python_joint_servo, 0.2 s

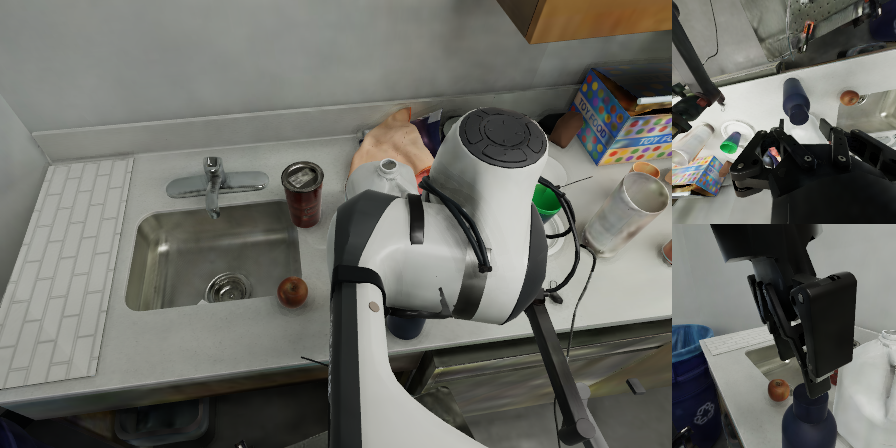R joints -19 -46 -20 -149 -12 119 -7, 293 -246 260, 23 -9 -97, 39 92 0, 65. Camera 15 -5 824, 56 -19 -80, -33 -94 0
arm.servo_j([-0.337, -0.800, -0.341, -2.601, -0.215, 2.068, -0.125])
arm.gripper.move(0.065)

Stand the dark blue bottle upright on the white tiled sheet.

arm.servo_j([-0.336, -0.793, -0.343, -2.602, -0.216, 2.074, -0.124])
